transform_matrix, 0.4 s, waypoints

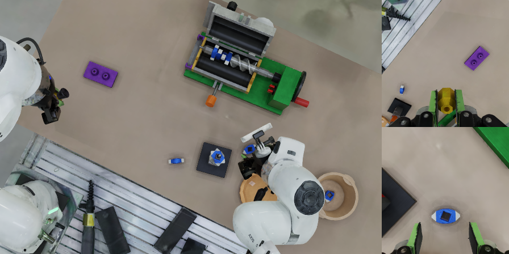R 419 -113 58, 23 34 -91, 82 -57 -1, 58. L 303 356 344, 0 0 -100, 72 70 0, 23. Camera 275 16 1325, 10 5 -99, 44 -90 0
right matrix: 0.526 0.819 0.227 0.419 0.748 -0.573 0.336 -0.113 0.405 -0.007 -0.914 0.058; gripper: 0.058
left matrix: -0.699 0.715 -0.003 0.303 0.715 0.699 -0.001 0.356 0.001 -0.003 -1.000 0.344; gripper: 0.023

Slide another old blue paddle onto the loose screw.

right matrix: 0.521 0.819 0.238 0.430 0.749 -0.573 0.333 -0.099 0.409 0.005 -0.913 0.021
left matrix: -0.700 0.714 -0.003 0.302 0.714 0.700 -0.002 0.356 0.001 -0.004 -1.000 0.343; gripper: 0.000
